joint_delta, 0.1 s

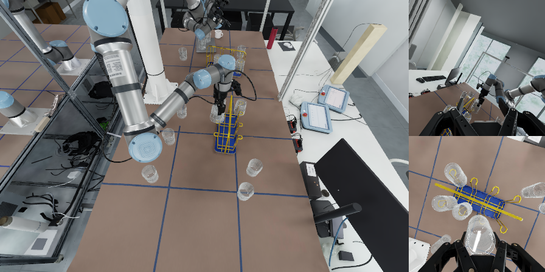R joints 61 -76 122 -112 130 21, 457 -418 265, -4 2 -100, 27 -96 -3, 71. L joints -44 -125 -107 -169 -104 -60, 469 9 534, 31 -95 -7, -81 -31 50, 88. Camera 403 -1122 1004, -2 57 -82, 100 5 1

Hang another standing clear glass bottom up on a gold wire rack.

R500495507507474504470 L500500500500500500499
